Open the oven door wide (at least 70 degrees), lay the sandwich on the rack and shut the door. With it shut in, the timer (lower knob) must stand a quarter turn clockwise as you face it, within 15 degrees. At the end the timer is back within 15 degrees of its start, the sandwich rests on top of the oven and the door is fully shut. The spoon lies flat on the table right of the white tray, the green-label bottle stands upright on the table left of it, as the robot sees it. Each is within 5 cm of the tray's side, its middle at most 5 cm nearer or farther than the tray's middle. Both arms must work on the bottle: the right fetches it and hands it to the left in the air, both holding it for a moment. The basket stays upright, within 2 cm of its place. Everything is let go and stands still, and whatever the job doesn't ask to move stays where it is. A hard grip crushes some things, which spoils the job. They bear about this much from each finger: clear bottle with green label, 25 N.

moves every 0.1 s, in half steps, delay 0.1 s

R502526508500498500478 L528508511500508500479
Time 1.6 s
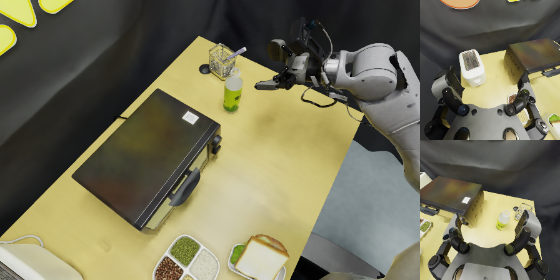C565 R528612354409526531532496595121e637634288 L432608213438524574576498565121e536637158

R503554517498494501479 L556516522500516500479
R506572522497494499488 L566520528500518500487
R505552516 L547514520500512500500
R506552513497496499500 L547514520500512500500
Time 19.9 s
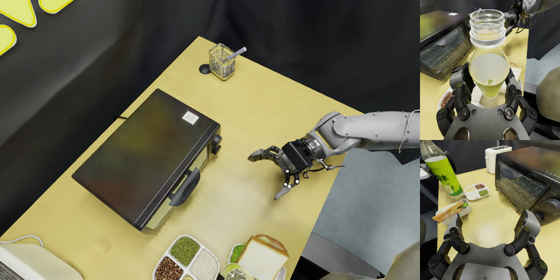C565 R530651290414523454453500588119e657609306 L515646234520524595598500479069e535605106

L520512444
L523520434
L515536456
L509550476
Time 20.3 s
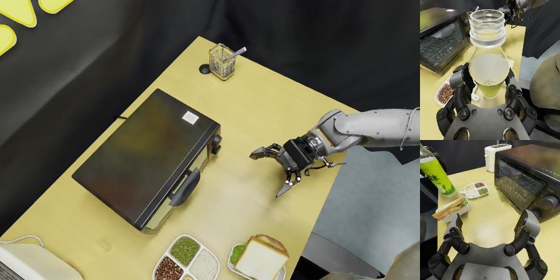C565 R531651291414523454453500588119e658607307 L519649224521523595598500479069e538597102

L504546488
L502534492
L501528495
L501522497
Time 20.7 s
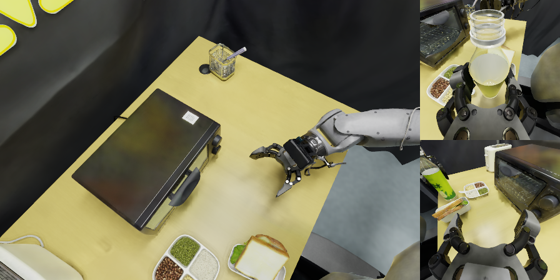C565 R531652291414523454453500588119e658607307 L520658220521524595598500479069e539599102

L500518500
L499514503
L499514503
L498512501
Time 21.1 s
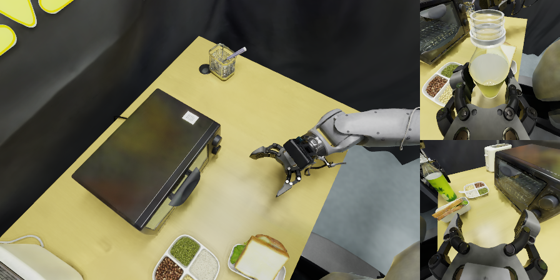C565 R531652291414523454453500588119e658607307 L521662220520524595598500479069e539601103

L498512501
L499510503
L501504502
hold
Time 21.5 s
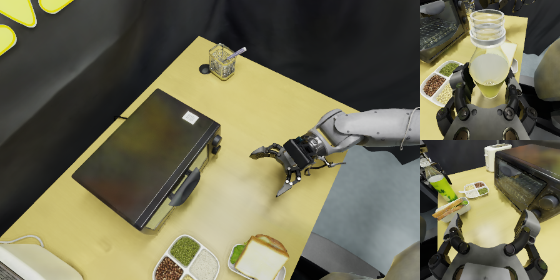C565 R531652291414523454453500588119e658607307 L520664220520524595598500479069e539602104

hold
hold
L498498501501500502515
L500498500500500500515
L500500500500500500511
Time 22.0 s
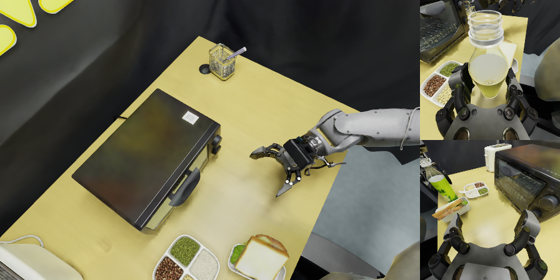C565 R531652291414523454453500588119e658607307 L520664220520524595598500479077e539602104

hold
hold
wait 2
L492492472
L486484443
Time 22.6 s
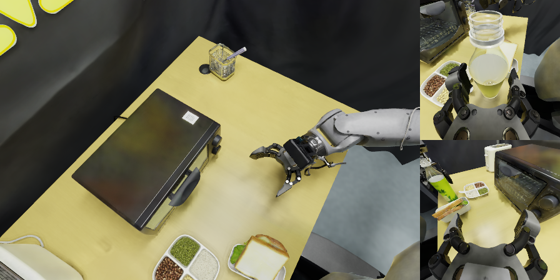C565 R531652291414523454453500588119e658607307 L520664219520524595598500479083e539601104

L484484430
L491492454
L473488467497490490500
L452478466496480481500
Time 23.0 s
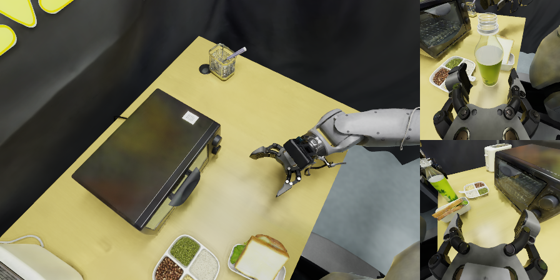C565 R531652291414523454453500588119e658607307 L517661209519523595598499481083e537593100

L462484472497486488500
L460484480495484484500
L444478480494476475500
L436474480495476477500
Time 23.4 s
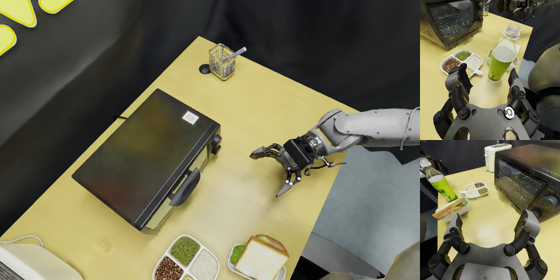C565 R531652291414523454453500588119e658607307 L507657204509524597599484495083e538587098

L436474480495476477500
L439474483494474475500
L442476486494474475500
L451478499494476475500
